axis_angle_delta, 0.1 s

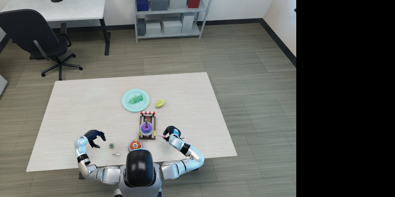R 258 -168 127, 12 78 -61, 96 -24 -13, 14, tips -53 71 112, -48 90 118, -62 49 36. L 240 263 143, -35 -47 -81, 82 -57 -3, 43, tips 4 55 125, 4 107 131, 42 42 54. Camera -154 -32 1215, 56 -3 -83, -7 -100 -1

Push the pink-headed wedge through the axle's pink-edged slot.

right position: 4.2 -0.7 2.5; rotation: 0.07 -0.01 1.00 8.9; gripper: 0.0; thumb: 0.0 0.0 0.0; index: 0.0 0.1 0.0
left position: 0.0 0.0 0.0; gripper: 4.8; thumb: 0.0 0.1 0.0; index: 0.0 -0.1 0.0; middle: 0.0 0.0 0.0
